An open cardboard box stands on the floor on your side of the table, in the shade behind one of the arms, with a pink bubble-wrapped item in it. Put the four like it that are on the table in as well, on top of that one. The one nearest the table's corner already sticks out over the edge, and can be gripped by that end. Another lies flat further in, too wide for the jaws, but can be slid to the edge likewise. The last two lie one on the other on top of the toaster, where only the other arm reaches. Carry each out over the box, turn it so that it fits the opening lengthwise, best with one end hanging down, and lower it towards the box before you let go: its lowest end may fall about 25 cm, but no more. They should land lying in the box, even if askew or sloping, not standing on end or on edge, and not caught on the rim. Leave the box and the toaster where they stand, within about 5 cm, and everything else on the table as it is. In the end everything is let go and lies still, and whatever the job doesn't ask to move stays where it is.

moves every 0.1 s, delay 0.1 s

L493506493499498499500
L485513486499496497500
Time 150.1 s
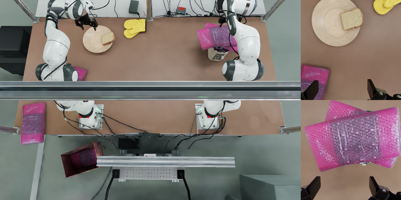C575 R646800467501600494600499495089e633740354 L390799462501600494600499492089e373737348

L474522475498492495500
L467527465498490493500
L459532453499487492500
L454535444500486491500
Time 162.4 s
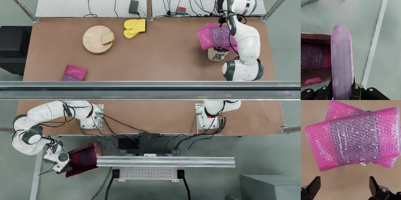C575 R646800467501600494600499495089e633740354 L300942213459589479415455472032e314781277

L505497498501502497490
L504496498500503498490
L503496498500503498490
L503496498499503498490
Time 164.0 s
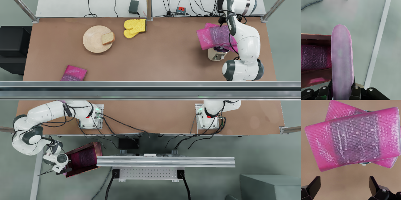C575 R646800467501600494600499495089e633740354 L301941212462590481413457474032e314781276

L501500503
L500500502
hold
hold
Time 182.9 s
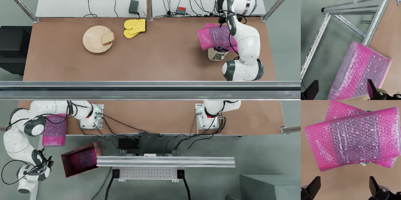C575 R646800467501600494600499495089e633740354 L294886241490572568461434564089e328760283

L518513489514510519500
L514512491511508516500
L511511493509506513500
L504509495506504508500
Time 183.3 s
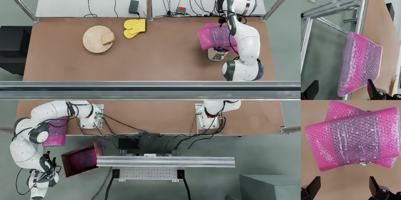C575 R646800467501600494600499495089e633740354 L302888237483559579485419557089e330768273

L499507497504502503500
L496506499
L494505500
L495505501
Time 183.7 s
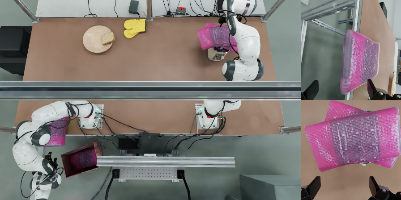C575 R646800467501600494600499495089e633740354 L303888237482557580489418556089e331771270

L497505501
L498506500
L499505500
L499503500
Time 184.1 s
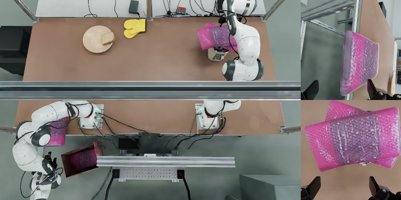C575 R646800467501600494600499495089e633740354 L302890237482556581489417555089e330772269

hold
hold
L500498500
L500498500
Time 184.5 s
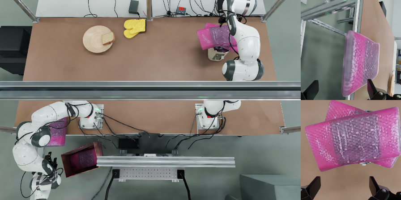C575 R646800467501600494600499495089e633740354 L302890237483555581489417554089e330773269

L501498500
L501498500
L501498500
hold
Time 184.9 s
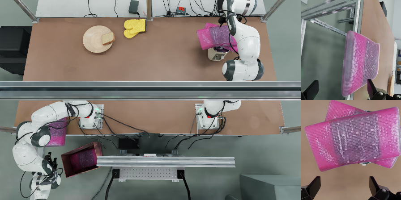C575 R646800467501600494600499495089e633740354 L302890237483556581488417554089e330773269

hold
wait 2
R496503500500499498500 L499502505504501501500
R493505499500499495500 L497506509509501502500
R489508499500498493500 L496512512514502503500
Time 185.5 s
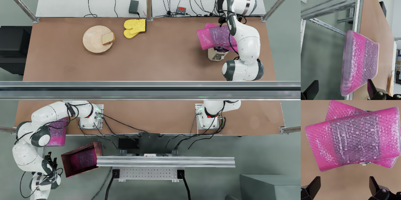C575 R645800467501600494600499495089e633740354 L302889238483554582488416553089e329774268

R488510498500498491500 L495520513518503504500
R485512497500498489500 L494527514522504505500
R484513496500498487500 L493531514525505506500
R483514494501497486500 L493531515525505506500
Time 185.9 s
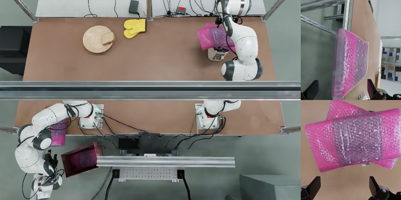C575 R640803468509599493600491498089e631740354 L301892245484536592492407535089e329784263

R483514494501497485500 L492530516524505506500
R481515492502496484500 L492525519520504505500
R480515490502496483500 L491520522518504505500
R479516489503495482500 L490513526514503504476e493537497
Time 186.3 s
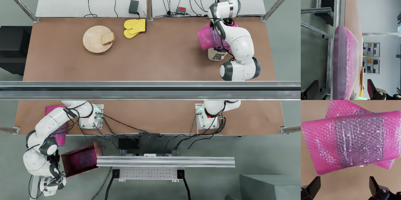C575 R634808468522597493597478502089e628740354 L299899252488514598497401513089e328801257

R478516488503495482500 L489509529512502503476e491525502
R478517487504494481500 L491507528509502503476
R478517487504494481500 L493506528508502503492
R477518487504494480500 L496505521505502503460
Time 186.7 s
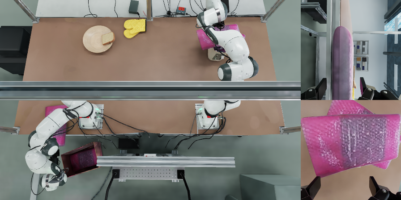C575 R627813466537593496593463506089e625740353 L296900259490504599498400503065e326807257

R477518487505493480500 L498504514504500503460
R478518488505493480500 L501503508502499503460
R478519489506493481500 L502502505502499503460
R479520490506492481500 L502502504501499503463
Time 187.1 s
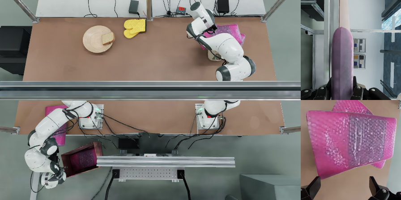C575 R617820462556583502582444511089e621740352 L295901262492501600497400501032e324809258

R479521491506492481500 L502501504502499503468
R480522492505492482500 L502501504502499503468
R481522493505493483500 L501500503501499503468
R482521493505493484500 L502490497501498502490
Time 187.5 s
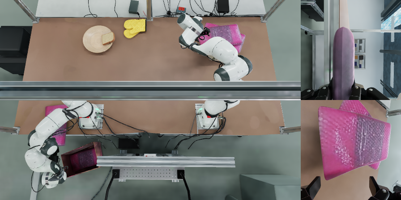C575 R611825459567574509572432514089e618740352 L295901263492500600499400500032e325809258

R483519492505493483500 L503479491500497501490
R485517492505494484500 L502467481498492501490
R487514493505494486500 L501454473497488501490
R488513494505494487500 L497446462496481501490
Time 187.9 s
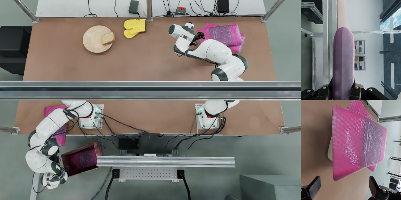C575 R604833456576562517560422516089e614742355 L296898260486501599501400501032e327805257

R489511495505494487500 L495442456496475500490e519450500
R491509495505495488500 L491447452497469500490e520452502
R491507495505496489500 L488454451498465499490
R492506496504496491500 L484464451498464499490
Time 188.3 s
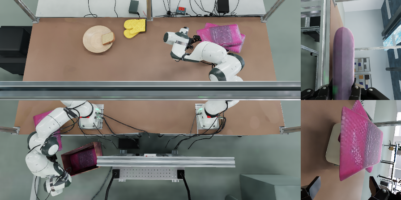C575 R601836455580555522553417516089e612743356 L294887246464505593504400507032e332797256

R492504497504496491500 L480472451497462499490
R495502499503497493500 L476478450496462499490
R498500500503498494500 L473480450495462499490e503459517
R500498501503498496500 L473487453495462498490e497462519
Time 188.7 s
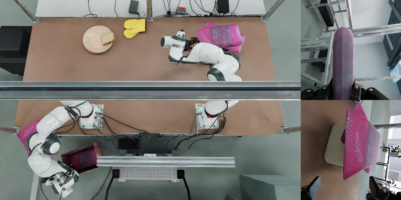C575 R598838454583550525548414516089e609744358 L289883230431509572502401514032e337788256

R501497501503499497500 L474494455495463497490
R501497501503499497500 L478509462496463495490
R501497501502499497500 L482518466496463494490
R501498500502499497500 L487527473496464492490
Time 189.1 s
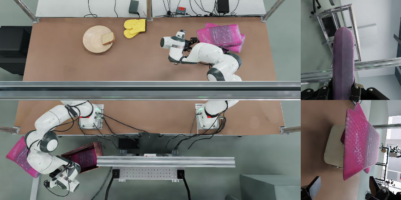C575 R599838454583549526546413515089e609745358 L282886214409515540493402520032e337782259

L490532478495464491490
L492537486494466488490
L494540492495468485490
L499542500497471481490
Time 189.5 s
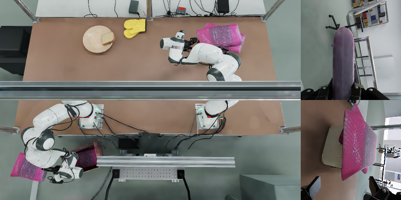C575 R599837454584546528544411514089e609745358 L280905206404529498471406519032e331779264

L503542504499472479490
L509537506502475477490
L514533507504476476490e473485533
L517526507507480475490e474487532
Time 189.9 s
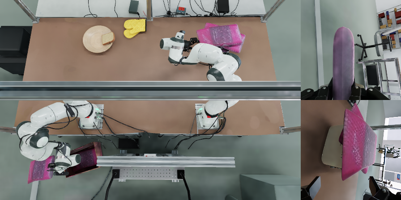C575 R599837454584546528544411514089e609745358 L284924208420553474443418505032e323778270

L519522505509483475490
L520519504513487476490
L521517500514489478490
L520514494514492481490
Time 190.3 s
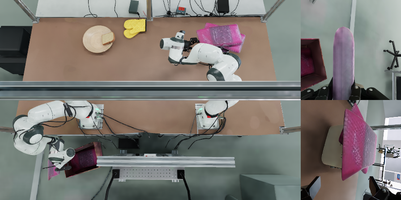C575 R599837454584546528544411514089e609745358 L293935214440575471424436489032e317778276

L519514492514494484490
L516513490513496487490
L515513489511497489490
L507508487507498494490
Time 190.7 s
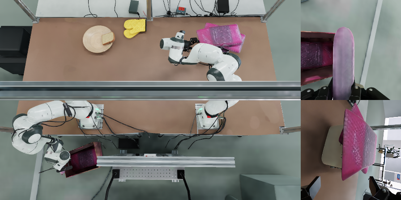C575 R599837454584546528544411514089e609745358 L301940216457588481415453476032e315779277

L500502486503498497490
L495498485
L492495486
L491493486
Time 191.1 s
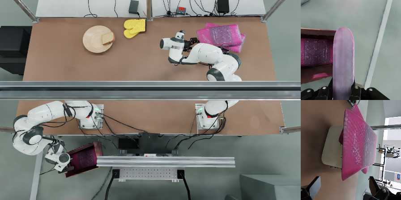C575 R599837454584546528544411514089e609745358 L304943216461591485413458473032e315781276

L491493486
L492494488
L495496492
L498498497
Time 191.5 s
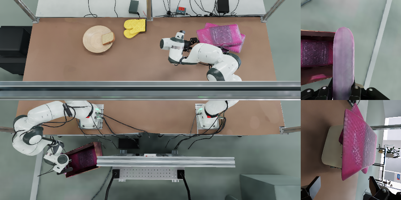C575 R599837454584546528544411514089e609745358 L302942213461591484413458473032e315781276

hold
L501500502
L501500502
hold
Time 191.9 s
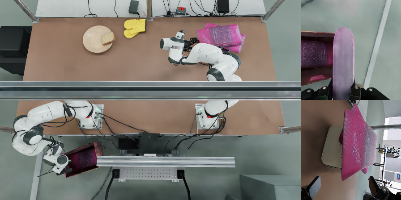C575 R599837454584546528544411514089e608745359 L302942213461591484414458473032e315782275

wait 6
R503504501501500496500 L500510501
R507507503502501492500 L500520500
R512512505504502487500 L499535498501501501490
R514517506505503483500 L498547494
R515521508506503481500 L495560490
R515521509507503479500 L495569486
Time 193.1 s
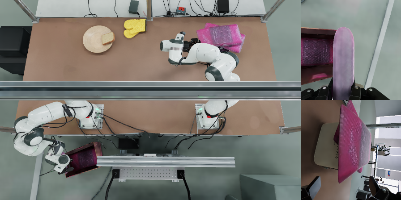C575 R604840455589535527534407511089e606748362 L302948215461591487413459472032e314787274

R516518511507503480500 L494575485498500502490
R518515511506503481500 L493577485498501503490
R523510513505502485500 L493574486498501503490
R526506514505502487500 L493569485497501503490e498573495
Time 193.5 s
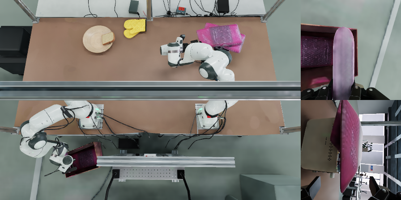C575 R610846457595516525515401506089e601756371 L302967214461591488413459471032e311804270

R529502513504502489469 L493561486497501503490e501566498
R530499512504502491469 L493554487497501503490
R528499511503501492470 L494545488497500503490
R526500510503501493486 L494538488498499503490
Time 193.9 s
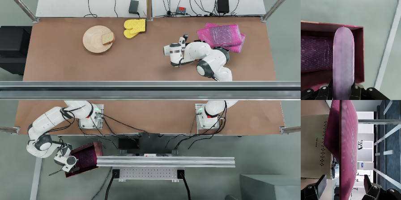C575 R619847461597505523505400502065e600760376 L301984212460591489413459473032e312820268

R518500506502501495500 L495527489498499503540
R510500503502500497500 L495518490498499503540
R503500501 L496510492498499502540
L497506494499498502540
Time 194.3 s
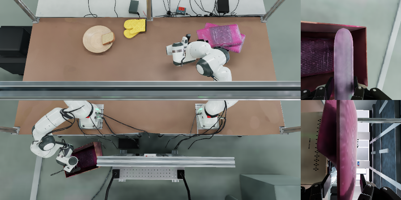C575 R625848463598501522501400501058e600762378 L300991210459591489413458474053e313828268

L498506497499498502535e503507498
L499507499499499501522
L500507499499499501509
L500507501
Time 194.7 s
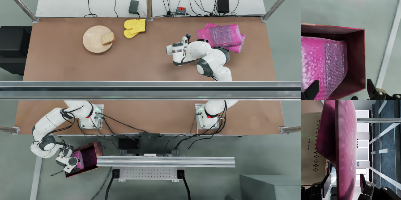C575 R625847464597501522500400500058e600762378 L300991209458590487414457473088e313829268

L500506502
L500504502
hold
hold
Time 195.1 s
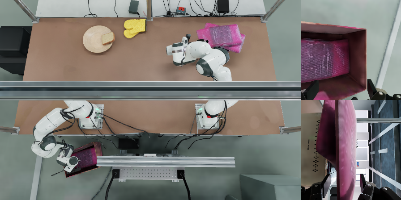C575 R625847464597500523500400500058e600762378 L300993210458590487414456472088e314830268

L500498499
L500498499
L500498500
L500498500
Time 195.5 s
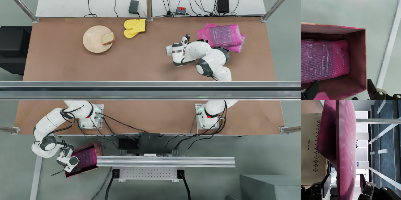C575 R625847464597500523500400500058e600762378 L300993209458590487414456473088e314831268

L500498501
L500498500
L500498500
L500498500
L500498500
R501500500500500500460 L500485500
R501499500500500500460 L500473500
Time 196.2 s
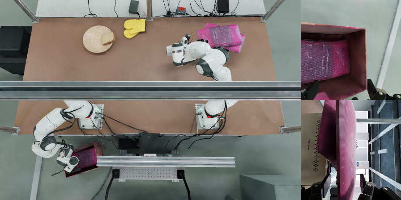C575 R625847464597500523500400500057e600762378 L300993209458590487414456473088e314830268

R501499500500500500460 L500455501
R501499500500500500460 L501441503
R500501500500500501474 L500425507
R500499500500500500477 L500414511
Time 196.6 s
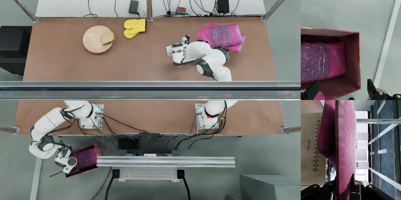C575 R625848463597499523499400500023e600762378 L298983207457589485415455473088e313821267

R500499500500500500477 L497405518504502498500
R500499500500500500477 L496401524505503497500
L492401534508503497500
L489402541509503496500e502407544
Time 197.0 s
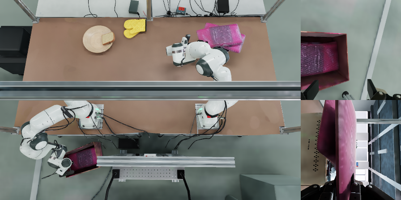C575 R625848463597499523499400500023e600762378 L294955208456589487415454475088e313796271

R499489499500501501490 L485408553511503496500e505412551
R498478498 L483413560512504495500
R493465495499502502490 L480421570513505494500
R489452491499503503490 L479426573514505493500
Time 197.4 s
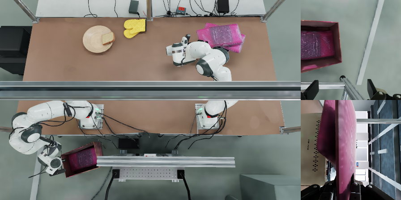C575 R625846464597500523500400500023e600760376 L287930221458591498412459476088e315773283

R481440483498505505490 L478431576513506493500
R474433475497506507490 L477435577513506493500
R466430467496508509490 L475439579512506493500
R460430463495508511490 L473442579512505493500
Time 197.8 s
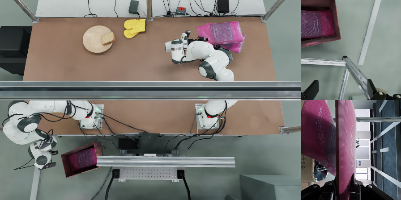C575 R620833462598504521504400500023e602755371 L278914240462592512409465478088e321758295

R454432460494509513490 L470446580512505493500
R451436458493509515490 L469449579511505492500
R448442456492510518490 L470455579510505491500
R446447455491510520490 L472460580510505489500
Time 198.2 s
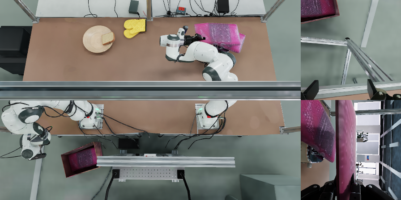C575 R605812449597519513518402503023e604748360 L266898267470592527405474482088e329747308

R443455456490509524490 L476467583509505487500
R441461457489508527490 L478471584508506485500
R439469462488507530490 L484472585506506482500
R439474465488506531490 L486471585505506480500
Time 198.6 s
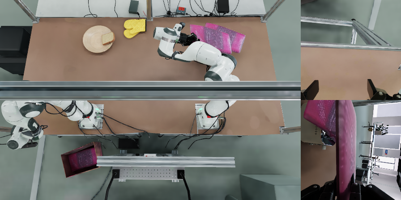C575 R591802438592539504539408507023e604745356 L259890290482591537402486488088e334743315

R439481472488505532490 L493468583503505478500
R440485477488504533490 L498466581502504477500
R442490483488503534490 L507467580500504475500
R443494488488502535490 L514467579498504474500
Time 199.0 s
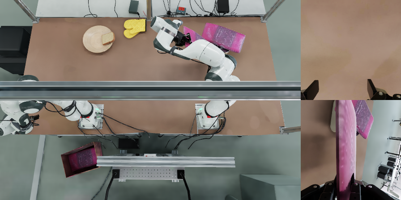C575 R572797429573568494569428512023e604745354 L257879322507589545401509497088e337741322

R444498496489501536490 L520469577496505474500
R445501501489500536490 L524471576495505475500
R446502505490500537490 L531473571494505476500
R445503506491500537490 L537474567492505476500
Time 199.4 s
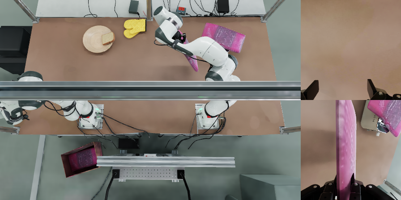C575 R557799428546588485589456515023e606745356 L265870349532583545406533505088e338740327

R444502509492499537490 L546474561491505475500
R444501510493499537490 L552473557490505475500
R444500511493500537490 L555470555489506476500
R444500511494500537490 L555468553488506477500
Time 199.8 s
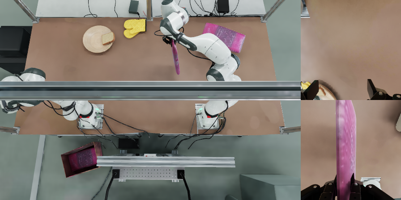C575 R541802432513597479598490515023e608745358 L281862370555573540418556511088e339740332

R444499510494501537490 L554464555488506479500
R444498510495502538490 L551461557488505480500
R443495509496503538490 L550458560488504481500
R444492509496503538490 L549456562489504482500
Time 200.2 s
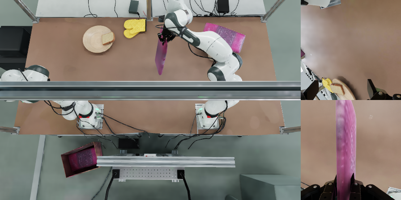C575 R525806436479594474596525512023e611745359 L300851388573562530433573513088e341740336

R445489508497504538490 L550456562489504483500
R445487508498505538490 L551457561488504483500
R445485509499506538490 L553459560488505484500
R446484509500508537490 L555461559488505484500
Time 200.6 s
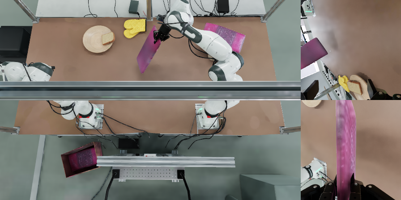C575 R511807439451582472585553507023e612745360 L315838405583551523446583513088e342740340

R447482508501509537490 L558463558488506484500
R447481509502510537490 L559465557488506483500e500507528
R448479508503512536490 L559466557488506483500e498509531
R449478509504513535490 L559468558488507483500
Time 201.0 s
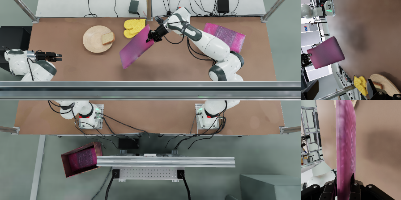C575 R493807441421558478559581501023e612745360 L338823425593535513463592513088e345740345

R451477509504514534490 L557469557488507483500
R453477509504515533490 L555469557488507482500
R456477510504515531490 L550469555488507483500
R458477511504515529490 L547470553489508484500
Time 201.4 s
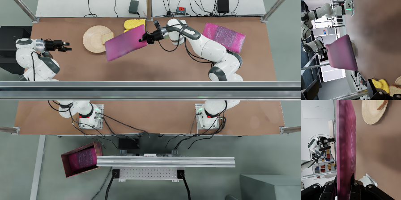C575 R480805441407535490535594498022e611745360 L355813439598521506478597511088e346742352

R462476512504514526490 L540473548489507486500
R466475512504513523490 L534475544489507487500
R471475512504512520490 L526480537490506489500
R474475512503511518490 L520484531490505491500
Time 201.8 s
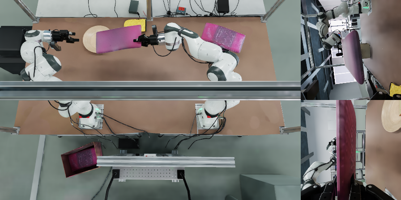C575 R470804441401512503512599498022e608747362 L371801454600505499495600508088e345745359

R481476512503508513490 L511493522491504495500
R486478512502506509490 L503499514492503497500
R490478513501504507490 L499503509492502499500
R492476514501504507490 L497504506492502499500
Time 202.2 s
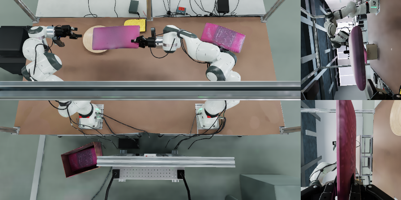C575 R467804440400506507506600499022e607748363 L374798457600501497499600507088e344747362

R492476514501504507490 L497505506492502500500
R492476514501504507490 L497505506493502500500
R493480512501503506490 L497505506494502500500
R495488509501502504490 L499505504495501500500
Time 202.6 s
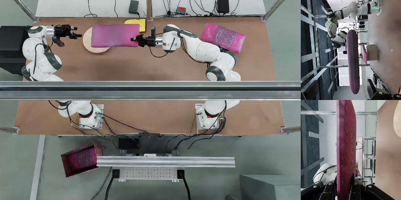C575 R466800442400503509503600499022e607748363 L374798458600500497500600503088e344748363

R497496505 L500504502497501500500
R499501503 L500502500
R500502501
L500499498
